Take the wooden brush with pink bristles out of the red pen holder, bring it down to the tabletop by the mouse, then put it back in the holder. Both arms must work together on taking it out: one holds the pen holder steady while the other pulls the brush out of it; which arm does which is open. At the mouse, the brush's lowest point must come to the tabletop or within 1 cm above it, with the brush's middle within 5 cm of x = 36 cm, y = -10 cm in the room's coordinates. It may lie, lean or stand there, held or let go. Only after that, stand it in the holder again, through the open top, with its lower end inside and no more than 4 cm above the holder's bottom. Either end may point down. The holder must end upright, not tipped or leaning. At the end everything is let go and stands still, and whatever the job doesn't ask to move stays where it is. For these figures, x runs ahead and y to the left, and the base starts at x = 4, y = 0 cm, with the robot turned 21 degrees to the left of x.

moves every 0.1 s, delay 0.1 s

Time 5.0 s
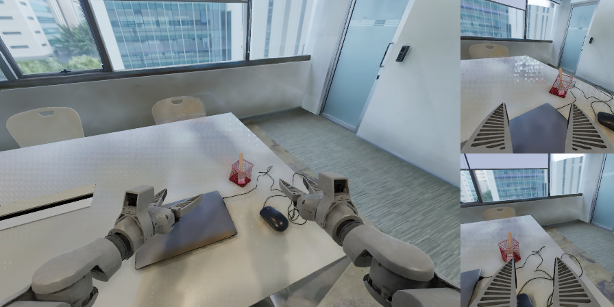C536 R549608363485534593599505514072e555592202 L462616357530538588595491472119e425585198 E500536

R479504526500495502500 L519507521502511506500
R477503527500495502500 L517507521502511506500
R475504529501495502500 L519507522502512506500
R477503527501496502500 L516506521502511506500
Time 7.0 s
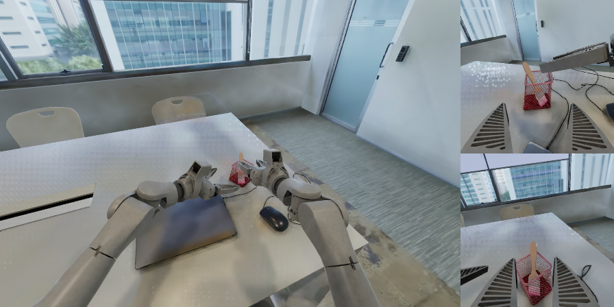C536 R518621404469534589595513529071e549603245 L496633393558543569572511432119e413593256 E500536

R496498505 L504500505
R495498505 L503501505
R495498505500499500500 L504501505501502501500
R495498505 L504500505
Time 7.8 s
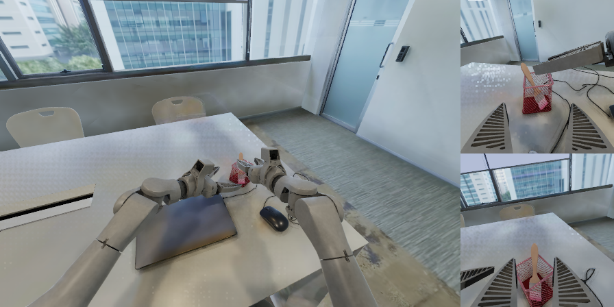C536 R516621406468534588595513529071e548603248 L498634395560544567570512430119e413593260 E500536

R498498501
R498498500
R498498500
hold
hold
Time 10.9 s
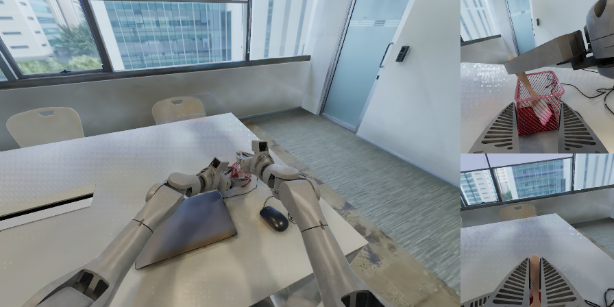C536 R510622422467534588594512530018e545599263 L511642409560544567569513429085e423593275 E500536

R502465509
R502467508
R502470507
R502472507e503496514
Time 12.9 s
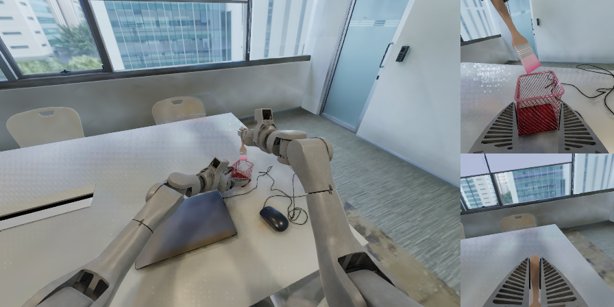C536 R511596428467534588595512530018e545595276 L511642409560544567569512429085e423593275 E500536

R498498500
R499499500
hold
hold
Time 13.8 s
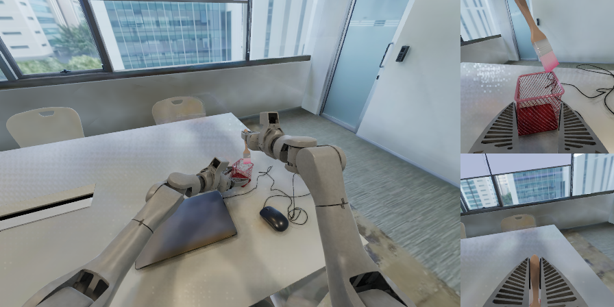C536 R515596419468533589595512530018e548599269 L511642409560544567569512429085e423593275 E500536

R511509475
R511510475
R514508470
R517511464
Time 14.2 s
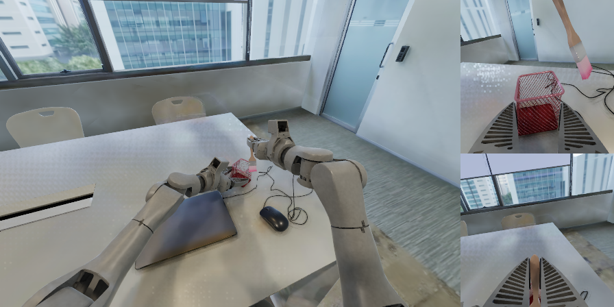C536 R520597408468533589595512530018e551602259 L511642409560544567569512429085e423593275 E500536

R511510475
R511509474
R513507469
R516510464
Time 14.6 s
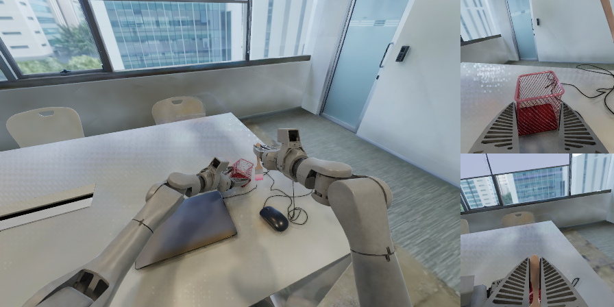C536 R526599397468533589595512530018e555604249 L511642409560544567569512429085e423593275 E500536

R510508475
R510507475
R513506470
R516509464
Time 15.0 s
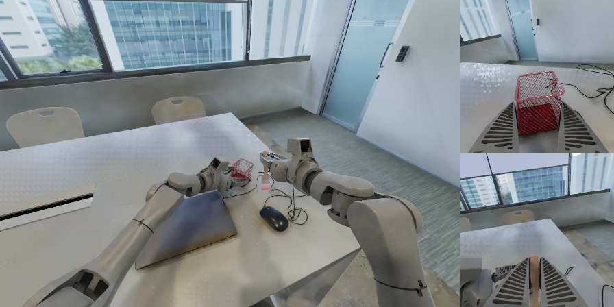C536 R531601387468533589595512530018e558604238 L511642409560544567569512429085e423593275 E500536

R510508475
R510508475
R513506469
R515508463
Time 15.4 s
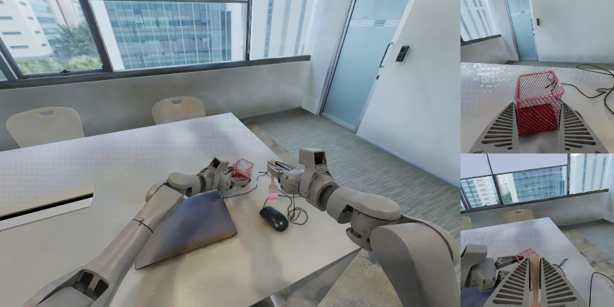C536 R536603377468533589595512530018e561602225 L511642409560544567569512429085e423593275 E500536

R509507474
R509508475
R513507470
R515509463e508477453
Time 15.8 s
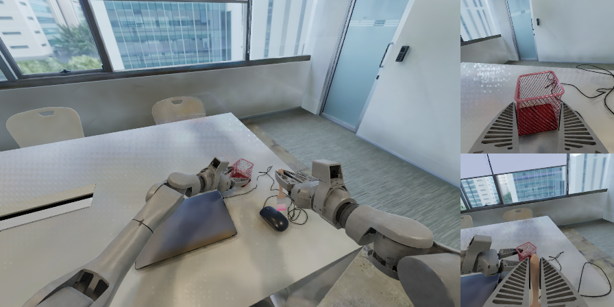C536 R541604366468533589595512530018e563598212 L511642409560544567569512429085e423593275 E500536

R509507474e507482467
R509511475
R512513471
R514518465
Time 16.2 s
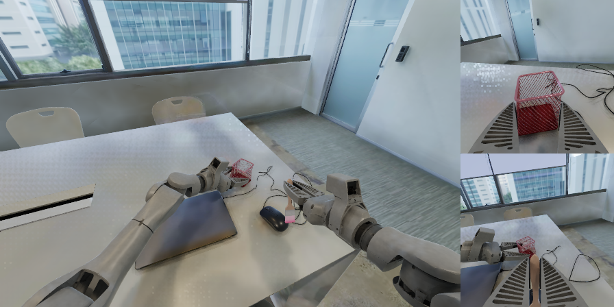C536 R546606356468533589595512530018e565590198 L511642409560544567569512429085e423593275 E500536

R510515475
R509520478
R509523479
R510525479
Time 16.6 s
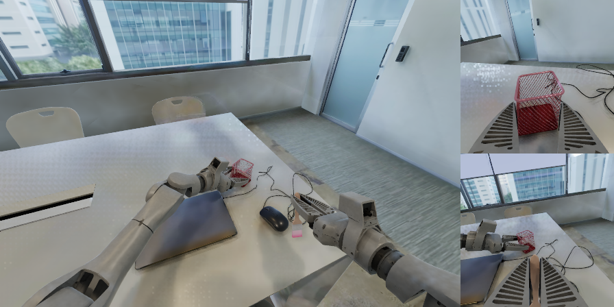C536 R550612347467533589594512530018e564582188 L511642409560544567569512429085e423593275 E500536

R509521483
R506514488
R504513491
R503513493
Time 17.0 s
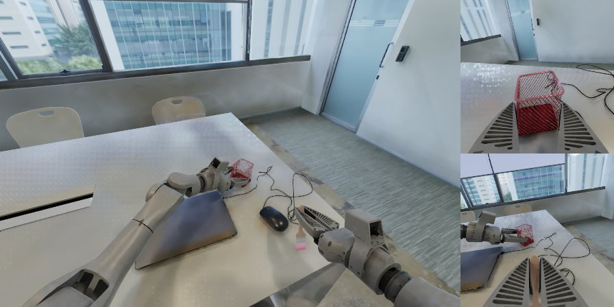C536 R552619342467533589595513530018e563577183 L511642409560544567569512429085e423593275 E500536

R503513494
R501511495
R500509495
R500508495
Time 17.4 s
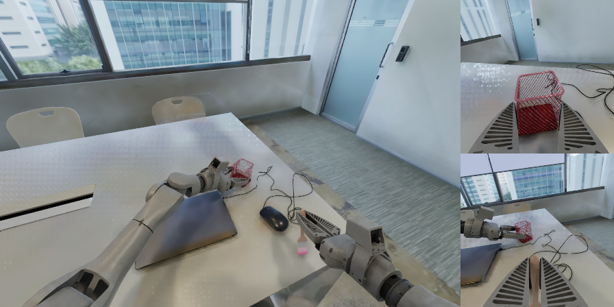C536 R553622340468533589595512530018e563577183 L511642409560544567569512429085e423593275 E500536

R500508496
R500508496
R499507496
R499505496
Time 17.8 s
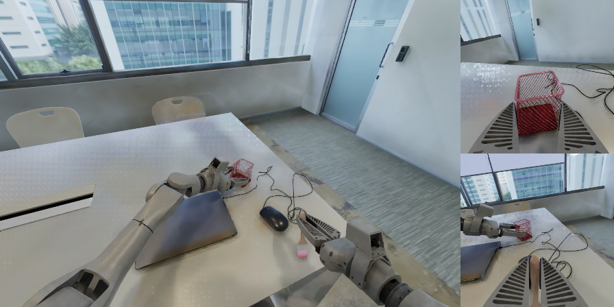C536 R554625340468533589595512530018e562576182 L511642409560544567569512429085e423593275 E500536

R499504497
R499503497
R499502498
R499502498
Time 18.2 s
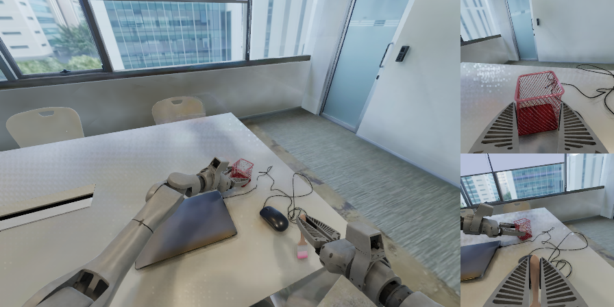C536 R554625339468533589595512530018e562576182 L511642409560544567569512429085e423593275 E500536

R499502498
R500502498
hold
hold
hold
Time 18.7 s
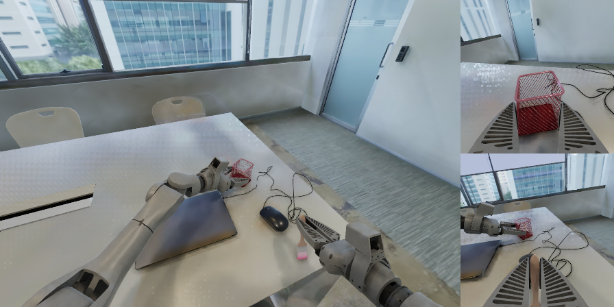C536 R553626339467534588595512530018e562576182 L511642409560544567569512429085e423593275 E500536

hold
R498486505
R495472509
R491459522
R486454531
R484462535502500501500
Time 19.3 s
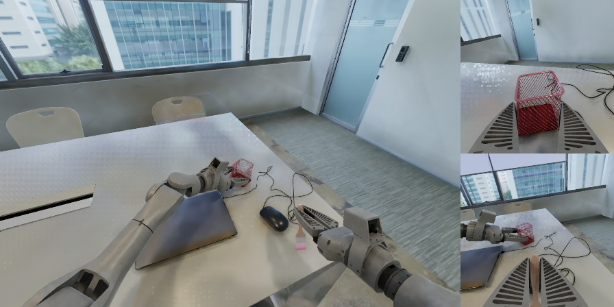C536 R551616344468535588595512530018e563579185 L511642409560544567569512429085e423593275 E500536

R483473534504499501500
R484479534504499501500
R490486524
R490489524
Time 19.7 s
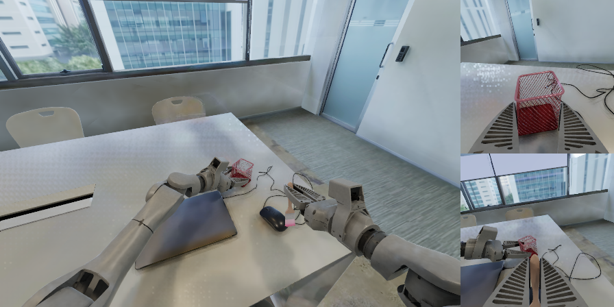C536 R545606356466531589594512531018e564590198 L511642409560544567569512429085e423593275 E500536

R486491529502500500500
R484489535503500500500
R491491525
R491491525502500499500
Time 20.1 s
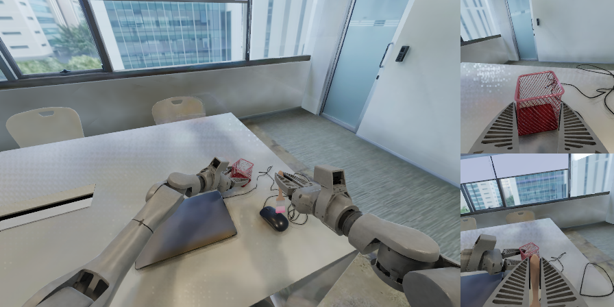C536 R539603366466530589594512532018e564597209 L511642409560544567569512429085e423593275 E500536

R487492530502500499500
R485489535503500500500
R491491525
R491491525
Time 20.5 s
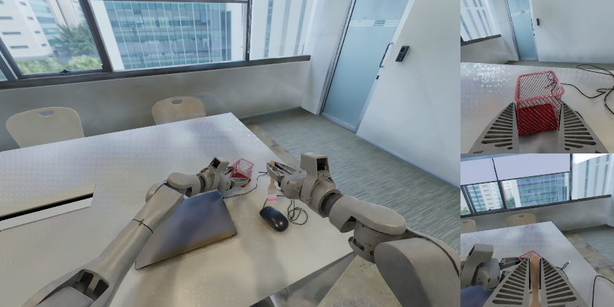C536 R534601376465528590594511533018e563601221 L511642409560544567569512429085e423593275 E500536

R487491530502500500500
R485488535
R491491525
R491490525502500500500
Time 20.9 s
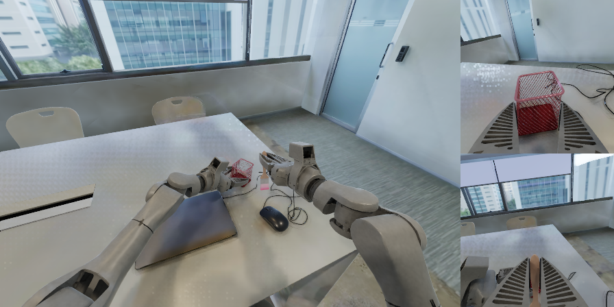C536 R528599387465526590594511533018e561603233 L511642409560544567569512429085e423593275 E500536

R488491530
R485489535503500500500
R490490524
R490490524
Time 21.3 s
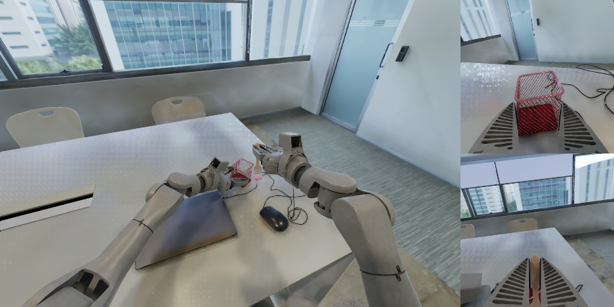C536 R523596397464524590593510534018e558604244 L511642409560544567569512429085e423593275 E500536

R487490530502500500500
R485488535
R491489525
R490491525503500500500
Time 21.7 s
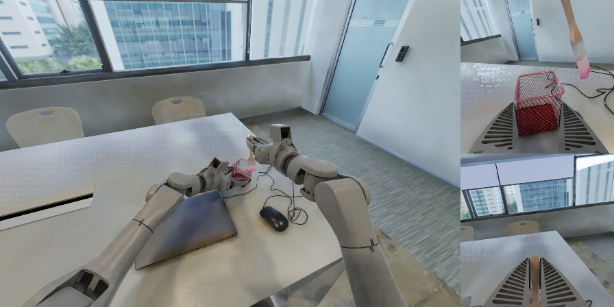C536 R518594408464523590593510535018e555603254 L511642409560544567569512429085e423593275 E500536

R486496530503500500500
R484495535503499500500
R490494523
R494508512
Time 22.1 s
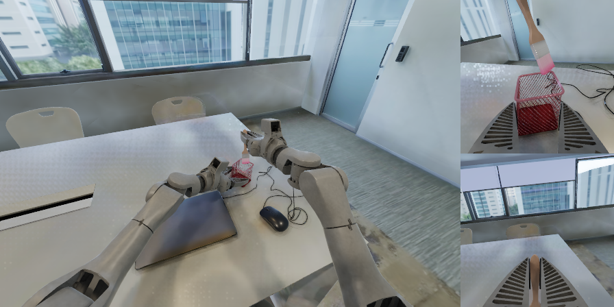C536 R513594419463520591593509536018e553602262 L511642409560544567569512429085e423593275 E500536

R494525508
R494535507
R496523503
R498523500
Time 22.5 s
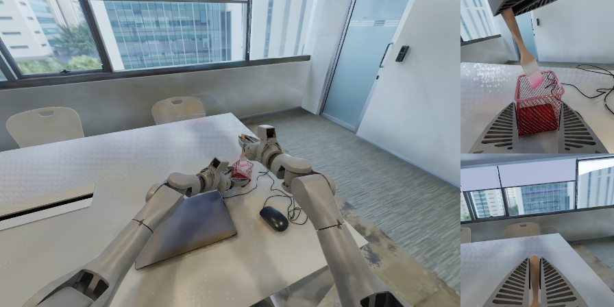C536 R511602422463520591593509536018e553602262 L511642409560544567569512429085e423593275 E500536

R498527498
R499531497
R499525497
R499516498
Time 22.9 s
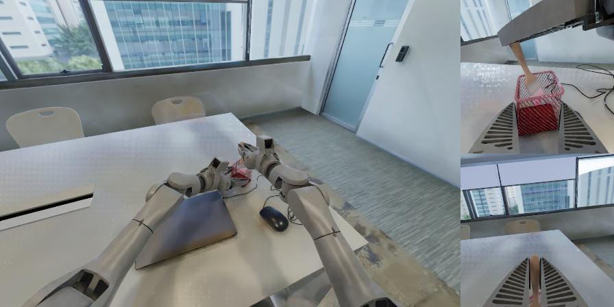C536 R511612422463519591593509536018e553602260 L511642409560544567569512429085e423593275 E500536

R498513498
R499512499
R499512499
R499509499
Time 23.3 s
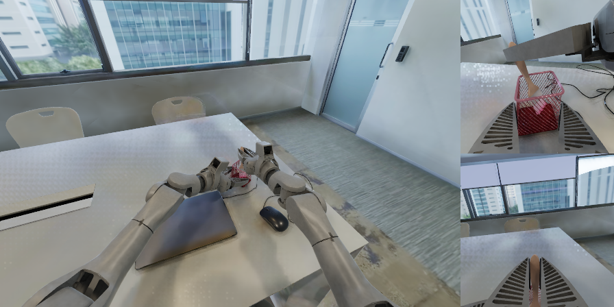C536 R511618422463520591593509536018e553602259 L511642409560544567569512429085e423593275 E500536

R498507499
R498506499
R499505499
R499505499
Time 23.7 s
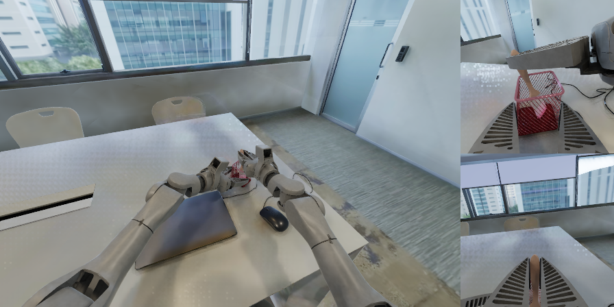C536 R511621422463520591593509536018e553602259 L511642409560544567569512429085e423593275 E500536

R499505499
R499505499
R498502499
R498500499
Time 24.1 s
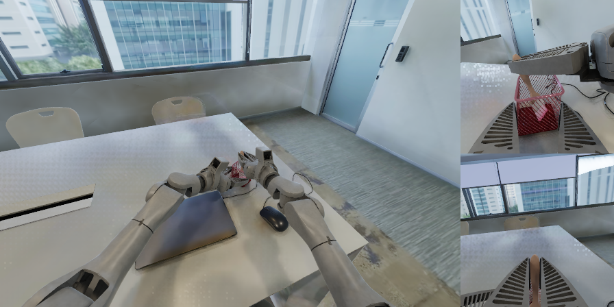C536 R511623421463520591593509536018e553602258 L511642409560544567569512429085e423593275 E500536

hold
hold
R499500500501500500531 L500500500500500500536
R499500500501500500531 L500500500500500500536
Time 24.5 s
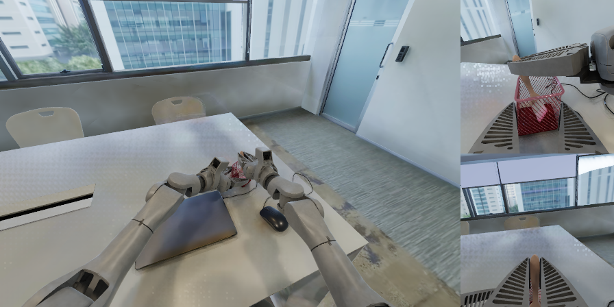C536 R511623421463519591593509536024e553602258 L511642409560544567569512429091e423593275 E500536

R500500499500500500520 L500500500500500500523
hold
hold
hold
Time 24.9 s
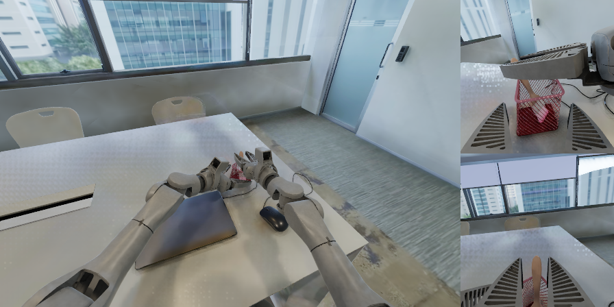C536 R511623421463519591593508536048e553602258 L511642409560544567569512429119e423593275 E500536

hold
R502493496 L496491495
R504486492 L492482491
R507478486 L487473484
R510474483 L485468479
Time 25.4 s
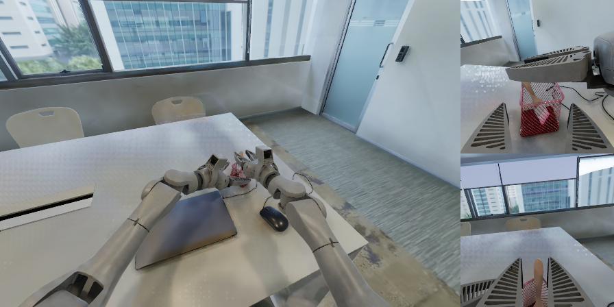C536 R511619419463519591593508537048e554603256 L508636407560544567569513429119e421592273 E500536

R508476484 L486472480
R507481488 L490479483
R505490494 L495490490
R504497498 L499498495
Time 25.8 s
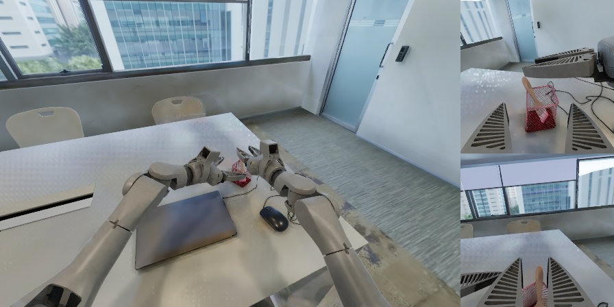C536 R513610413463519591593508537048e555604252 L503625402560544567569513429119e416592268 E500536

R503500500 L500502497
R503500500 L500502497
R503499500 L500501498
R503499500
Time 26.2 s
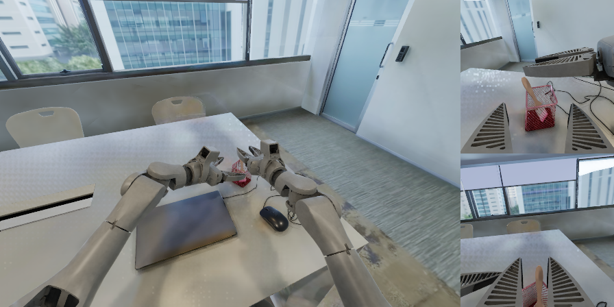C536 R513610413463519591593508537048e555604251 L503625401560544567569513429119e416592268 E500536

hold
hold
hold
hold
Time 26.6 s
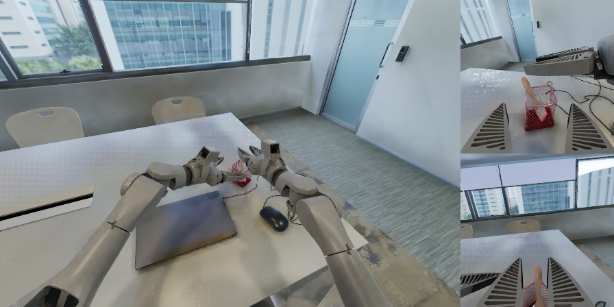C536 R514610413463519591593508536048e555604251 L503625401560544567569512429119e416592268 E500536

hold
hold
hold
hold
